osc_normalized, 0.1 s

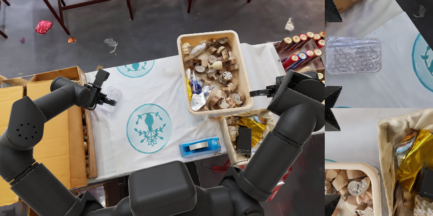R 405 -556 129, 23 15 -96, 4 98 17, 108. L 521 225 103, 26 -8 -96, -55 -83 -8, 108. Camera 142 -19 1119, 26 -4 -96, -16 -99 0

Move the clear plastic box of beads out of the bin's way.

[0.000, 0.000, 0.000, 0.000, 0.000, 0.000, -0.99, 0.010, -0.005, -0.033, 0.000, -0.002, 0.003, -1.00]
